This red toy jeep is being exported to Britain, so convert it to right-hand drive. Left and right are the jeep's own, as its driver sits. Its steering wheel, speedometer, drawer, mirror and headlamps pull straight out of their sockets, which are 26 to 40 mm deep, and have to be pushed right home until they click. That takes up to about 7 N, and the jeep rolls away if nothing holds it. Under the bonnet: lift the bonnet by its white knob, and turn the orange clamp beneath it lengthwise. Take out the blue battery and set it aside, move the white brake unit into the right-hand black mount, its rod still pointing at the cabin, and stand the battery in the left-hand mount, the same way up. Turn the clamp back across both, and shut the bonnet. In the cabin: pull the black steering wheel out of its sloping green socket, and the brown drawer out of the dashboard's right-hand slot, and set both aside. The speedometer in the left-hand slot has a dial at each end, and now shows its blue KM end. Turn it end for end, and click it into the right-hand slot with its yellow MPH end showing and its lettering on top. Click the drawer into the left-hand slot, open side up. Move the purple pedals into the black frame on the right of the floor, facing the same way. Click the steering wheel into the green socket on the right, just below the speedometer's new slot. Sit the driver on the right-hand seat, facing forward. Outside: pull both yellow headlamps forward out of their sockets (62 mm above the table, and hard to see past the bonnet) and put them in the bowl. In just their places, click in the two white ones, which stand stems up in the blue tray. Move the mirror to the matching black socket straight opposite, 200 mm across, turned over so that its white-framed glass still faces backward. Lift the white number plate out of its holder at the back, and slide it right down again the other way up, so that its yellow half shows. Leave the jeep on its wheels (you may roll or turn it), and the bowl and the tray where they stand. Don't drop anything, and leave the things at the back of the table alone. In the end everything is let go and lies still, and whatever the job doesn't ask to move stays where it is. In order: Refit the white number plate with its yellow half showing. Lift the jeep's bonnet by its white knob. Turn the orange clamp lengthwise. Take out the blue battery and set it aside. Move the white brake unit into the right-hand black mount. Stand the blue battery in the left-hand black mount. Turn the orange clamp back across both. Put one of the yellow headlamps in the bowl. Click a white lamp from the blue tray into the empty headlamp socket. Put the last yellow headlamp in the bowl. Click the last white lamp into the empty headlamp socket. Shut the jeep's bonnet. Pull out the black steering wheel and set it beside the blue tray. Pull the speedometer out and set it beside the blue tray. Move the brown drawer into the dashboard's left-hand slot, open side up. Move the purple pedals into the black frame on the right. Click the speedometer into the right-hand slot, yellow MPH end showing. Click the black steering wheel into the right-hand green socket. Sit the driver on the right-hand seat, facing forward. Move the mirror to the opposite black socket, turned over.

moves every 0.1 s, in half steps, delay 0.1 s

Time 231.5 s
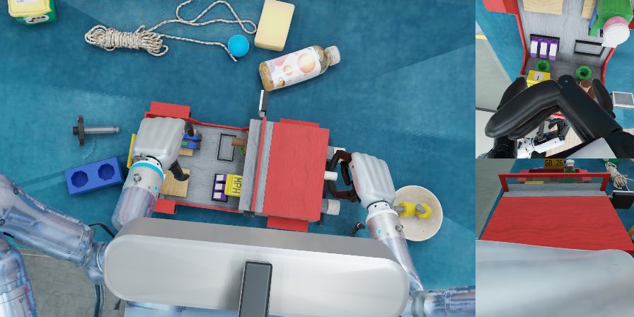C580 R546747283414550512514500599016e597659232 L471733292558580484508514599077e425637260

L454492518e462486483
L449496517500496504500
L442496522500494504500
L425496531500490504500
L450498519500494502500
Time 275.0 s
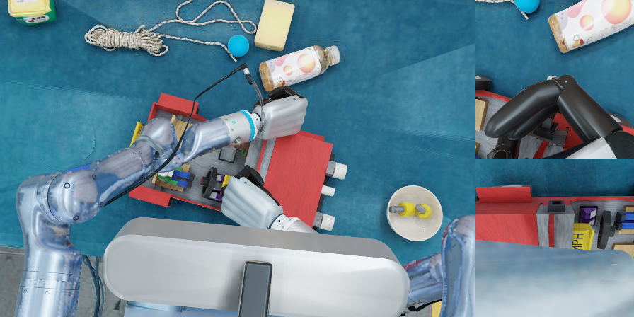C580 R506733276504598518404499528026e576647246 L518746321482591537598520498017e445659264

hold
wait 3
R503508506 L500500500500502498490
R505514512498498500500 L500500500498504496490
R507516511 L502500500500506496490
R505508508 L504500500
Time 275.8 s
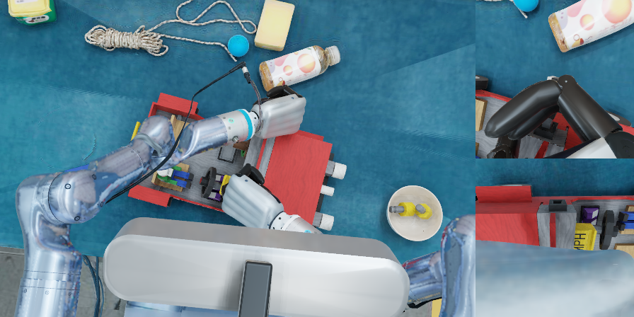C580 R507735277504599516404499528026e576647246 L517746322484592536598519496017e445659264

R503506506 L506500497500504498490
R503508506 L506500497500504498490
R505512508 L506500497500506498490
R505512508 L506500495500506498490
R503508506 L504498498
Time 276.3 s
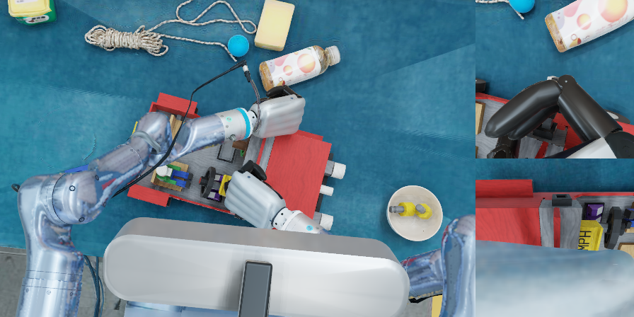C580 R508737279504599516404500527026e577649246 L518747322486592537598517493017e445660263

R500504502500498500476 L504500498
R500502500500498500476 L504500498
L504500498
hold
hold
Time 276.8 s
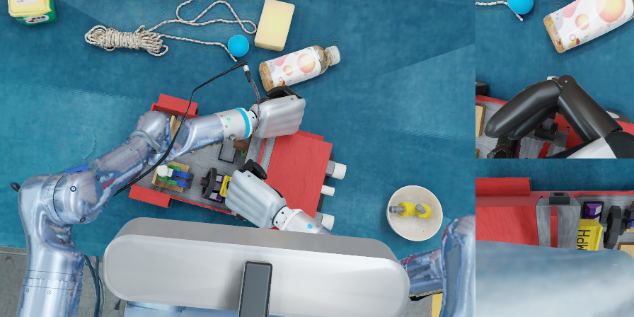C580 R508738279504599516404499527005e577649246 L518747322487592537598517492017e445660263

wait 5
L502500504
L503500508
L503498512498502500490
L499492514
L500492516502504500490
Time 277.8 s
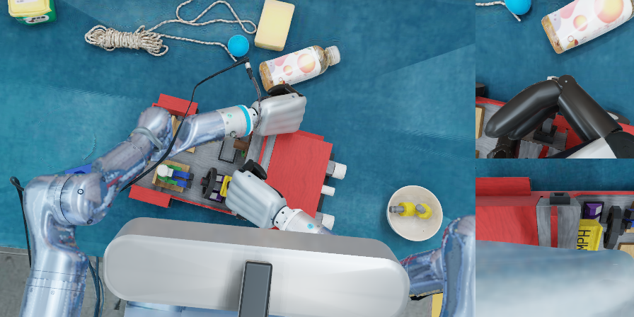C580 R508738279504599517404499526006e577649246 L518747323487592536598517491017e447661263

L501496514
L503498516
L505500516502498500490
L503500516
L503500514
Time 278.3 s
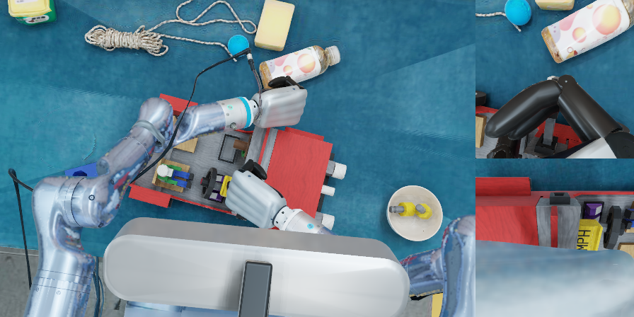C580 R508738279504599517404499526006e577649246 L519746327487592537598517491016e450663262

L503498512
L503498512
L503498512
L503498510
L500500504
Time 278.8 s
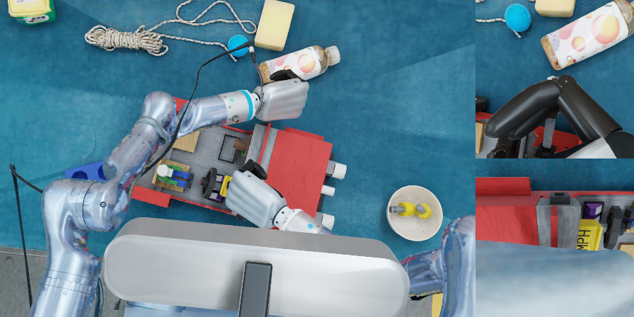C580 R508738279504599517404499526006e577649246 L520746330487592537598517491016e452665262

hold
hold
hold
R500500502500500500523 L493478509494492499490
R500500502500500500523 L487454515488484499490
R500500500500500500514 L480430520484480500490
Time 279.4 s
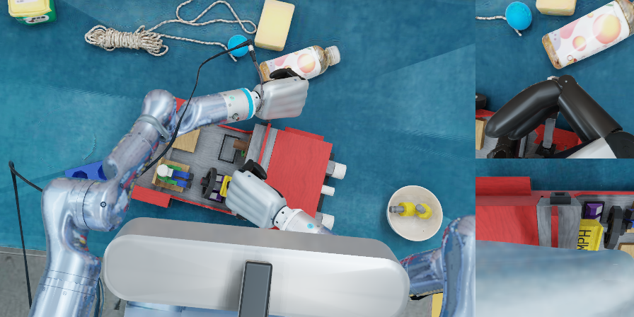C580 R508738279504598517403500526012e577649246 L519744330486593533598517494016e452663262

R498496498 L475426516480478500490
R498496500 L479446514486484501490
R493478487502500502510 L475458494482490500490
R489458471504498504510 L465464469470490499490
R490462483515494509506 L462470455470496497490
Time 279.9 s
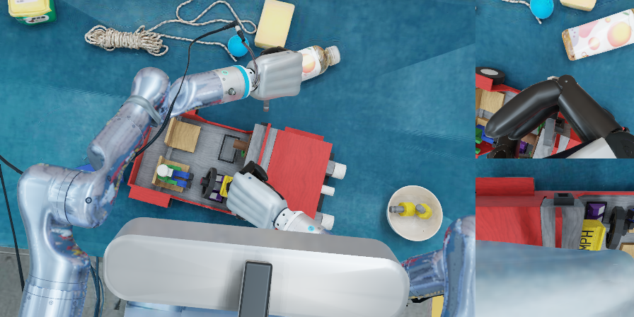C580 R508735276505598518403500525026e578649245 L512729329484598508599516506016e451646263

R498474502523490512500 L465484445471502495490
R500488502517492510500 L474500454478502496490
R498486502519492510500 L472500456480502496490
R498484504523490512500 L471502444473502494490
R498486502519492510500 L471502452478502496490
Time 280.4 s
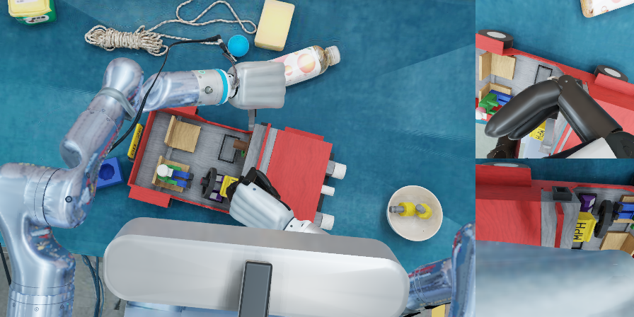C580 R508731278495593537402488516026e583655243 L505728316488598485599512501016e447639262

R496486496521490508500 L471502452478502496490
R493486495525488508500 L468502441473502494490
R495488492519490508500 L471504450478502496490
R491488485521490506500 L473502450477502494490
R488490479526490504500 L471500444473502494490
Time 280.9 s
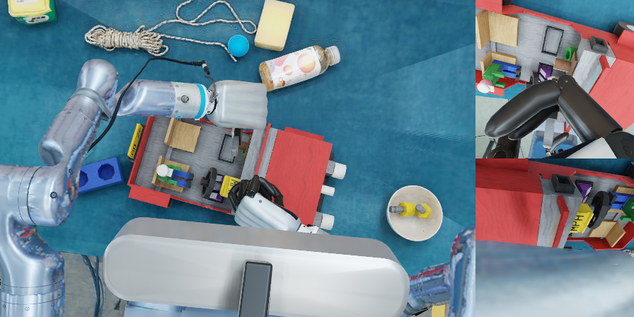C580 R508729277488585552402483506026e585662241 L500729304491594468600508497016e443639262

R488494479518490502500 L471502452478502496490
R486494475518490500500 L473502452477504494490e472512503
R483492469526490500500 L471502442473502494490
R483496467518492500500 L473504450478502496490
R485496467518492498500 L475500450477502494490
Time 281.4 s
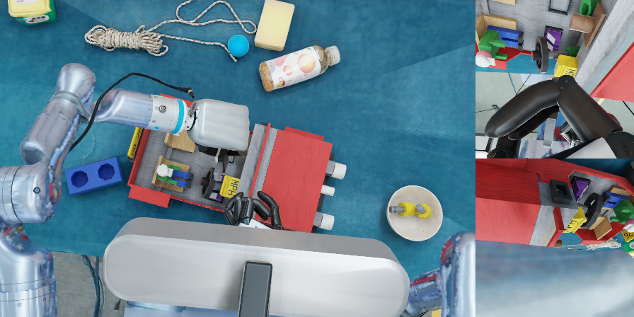C580 R505728270485572568401485493026e585671239 L492729289494584446600502493016e436642263

R483494465524490498500 L471500442473500492490
R485498469518492500500 L473502450477500494490
R485496467522490500500e505528486 L473498450475494494490
R482494459528488497500 L471492442469488493490
R485496469518492498500 L478494460480492496490
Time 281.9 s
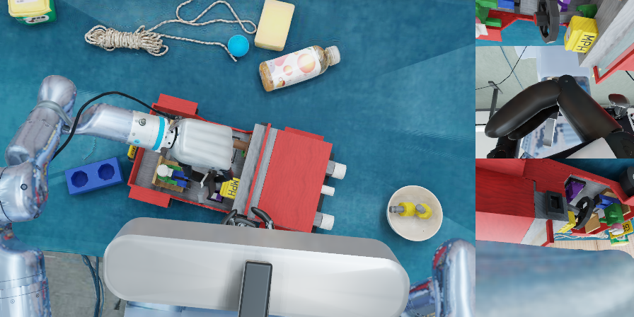C580 R502728262481555581402493482026e584678237 L485729275501570428600495497016e431644263

R485498473518492498500 L481490472484486496490
R483496469528488497500 L479482466477478494490
R479498466530486499500 L477484466478476496490
R479500474532486501500 L484486475482478498490
R478502482532486503500 L491492489492488499490
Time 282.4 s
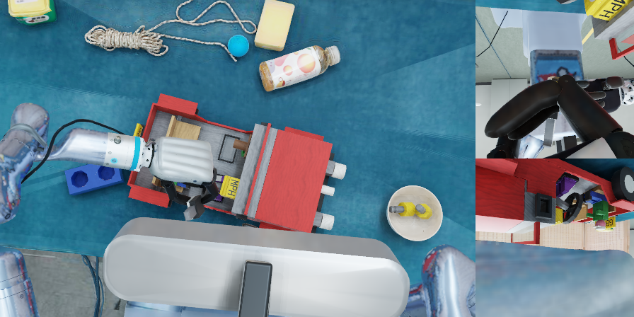C580 R498729256474534590404503472026e582684234 L481726267515556419599492513016e424642261

R479502488531484505500 L494498499
R475496494533486505500
R470492499534490503500
R460484502528500499500
R460480502520506498500
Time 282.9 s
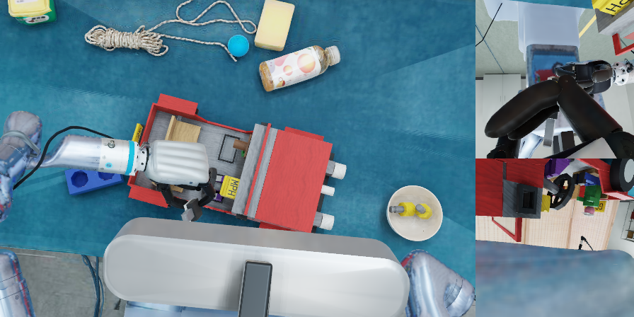C580 R493730255466509594407512465026e576691233 L480725267516556419599492515016e423641261

R466482503512506497500
R474486504510506497500
R478486504508506499500
R482486504504506500500
R484486501502506500500
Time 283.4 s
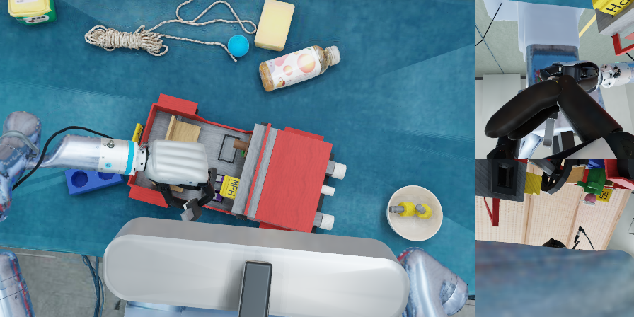C580 R486727255472499596406520473026e574691234 L480725267517556419599492515016e423641261

R486488503502506500500
R486488505502504500500
R484488503502504500500
R488488503e507502493
R494492501e509502493
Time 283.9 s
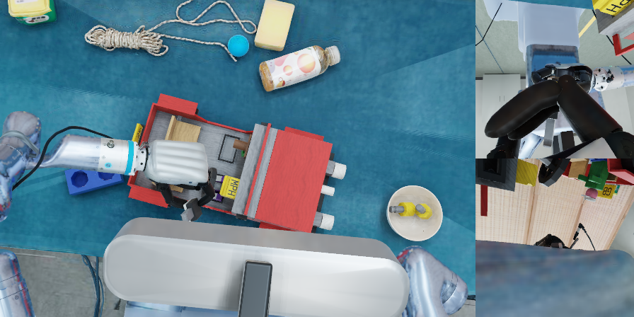C580 R483725256476497597405523477026e574691234 L480725267517556419599492515016e423641261

R500492500
R498492500
R498494500
R498494500
R498494500
R498492500
R498492500
R498494498
R500494500
R500494500
R498494500
R498494500
R500494500
R500496500
R500496500
R498496500
R498496498
R498496498
R500496500
R500496500
R500496500
R500496500
R500496500
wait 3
R495492511502498500500
R492486519504496500500
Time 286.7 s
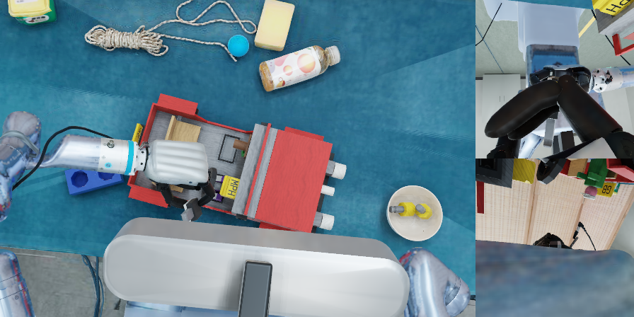C580 R482724257475497597405521477026e575690234 L480725267517556419599492515016e423641261

R490486521506496499500
R495494513
R495494511504498500500
R495494511
R495492513504496500500
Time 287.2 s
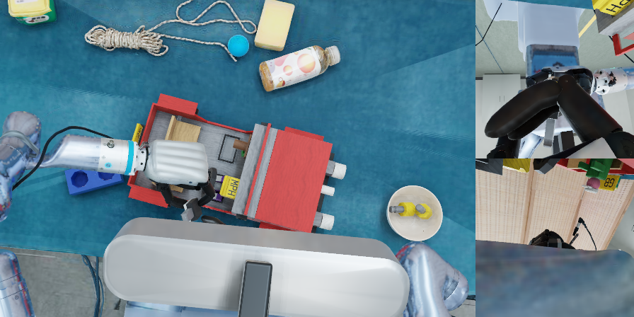C580 R481722260473494596406522475026e574688236 L480725267517556419599492515016e423641261

R495494513
R495492513
R495494511502498498500
R497498508502498498471
R498500504502500500471
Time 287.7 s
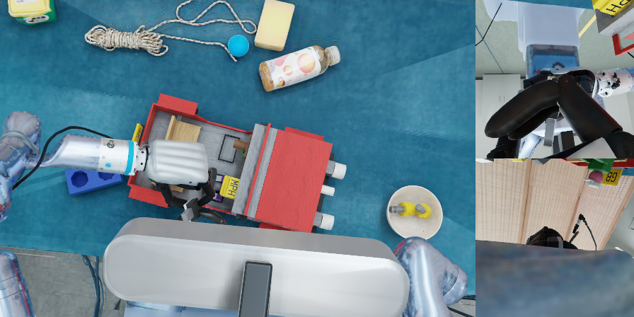C580 R480721263471492595406523473015e573686238 L480725267517556419599492515016e423641261

R500500500502500500489
R500500500500500500489
R500500500500500500489
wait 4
L502500498498500500519
L502500498498500500519
L500500498500500500514
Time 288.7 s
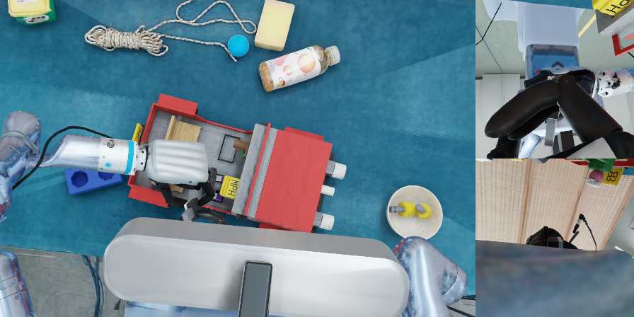C580 R480721263471492595406523473015e572686238 L480725267517555418599492515019e423641261

hold
hold
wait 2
L497486510
L496470516
L496460520
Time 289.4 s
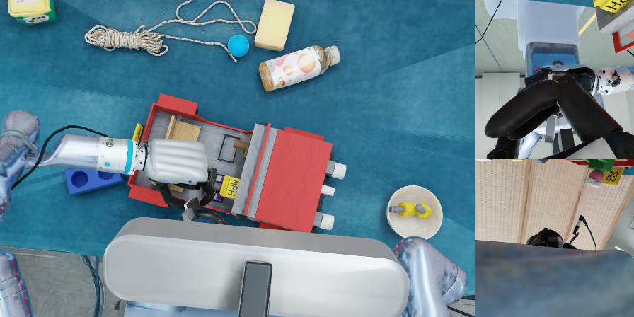C580 R480721263471492595406523474015e572686238 L480722268517555418598493516023e423640260

L494460521
L497476514
L498492504
hold
hold
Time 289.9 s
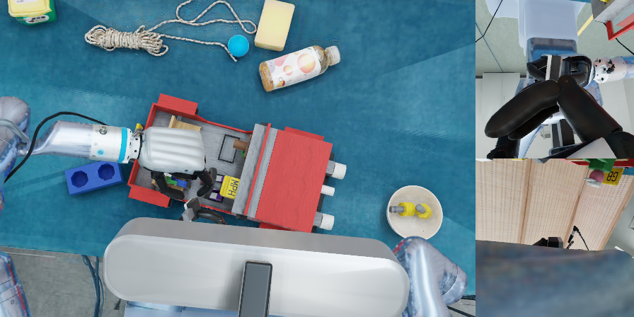C580 R480721263471492595406523474015e573687238 L479717271517555419598492515024e424637260

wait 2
R503510494490500501490 L515508509508506501500
R507522489480500502490 L532516515518510500500
R513534485470502505490 L548522524526516502500
R515540485465504507490 L557524527530518503500
R516542480465504507490 L561524530532520501496
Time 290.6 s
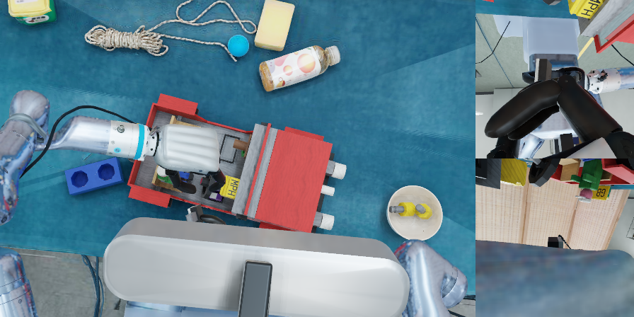C580 R481726260471507595406517470015e573688237 L486721274509567426600492506024e428637261

R516540482464504505490 L561526528532520501500
R516540482464502505490 L561528528532520503500
R514538483463502508490 L561526526532518503500
R513534485465504507490 L559526529532518501500
R511530487465504507490 L559526529530520501500
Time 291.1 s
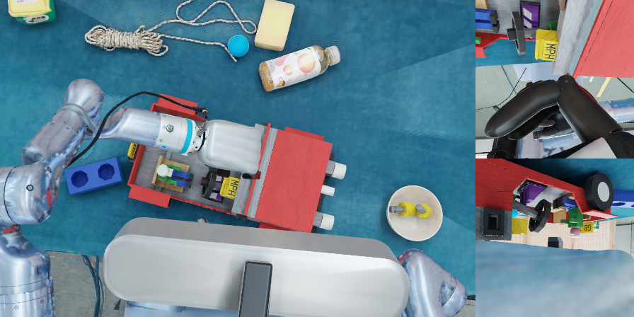C580 R485737255472539587405500469015e574692233 L502728282496588452599496484024e439640263

R507526485463502508490 L552524523528518501500
R505524486465502507490 L544520518524514502500
R505522487465502507490 L523512510512506501500
R505522487465502507490 L510504503
R505522487465502507490e513502491
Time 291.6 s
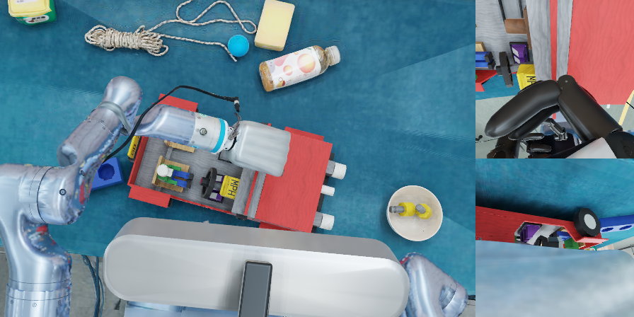C580 R486744251469562572405485472015e575693232 L510732286491594467597500474024e445643263

R507522489464504505490e515500491
R505522489466506503490
R505522491464506503490
R507524491464508499490
R509526491466508497490
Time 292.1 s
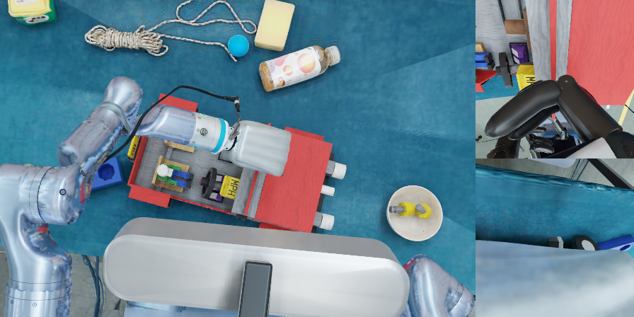C580 R487750247469583546405473484015e577692231 L510732286491594467597500474024e445643263

R507526491464508497490
R507524493464508497490
R508516495465510495490
R510512497467510493490
R514502501465512491490
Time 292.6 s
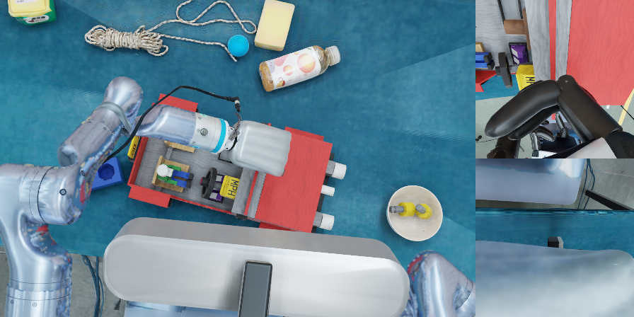C580 R488755245473594522404473498015e579688233 L510732286491594467597500474024e445643263

R521494506467512489490
R523480510469514487490
R525472512470514485490
R517480508481508490490
R515486511485506491490
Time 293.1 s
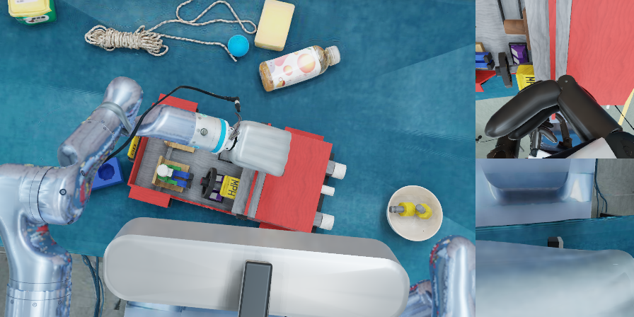C580 R493752245484599497402485515015e583676238 L511732286491594467597500474024e445643263

R515484507483508492490e507458509
R513480511485508491490e505458510
R513484505487506493490
R507490505494504497490
R505492506496504498490
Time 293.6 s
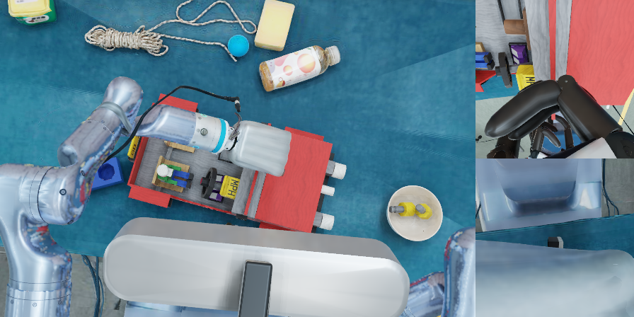C580 R497748247491598485403494521015e584665241 L511732286491594467597500474024e445643263

R507490505494504497490
R507488507491504495490
R507488509491504495490
R505490508494502497490
R502494504
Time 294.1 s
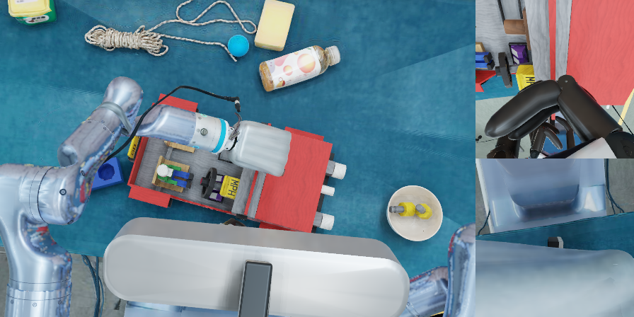C580 R498746248494597479403499525015e583660243 L511732286491594467597500474024e445643263

hold
hold
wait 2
L498508502
L498516504
L498518504
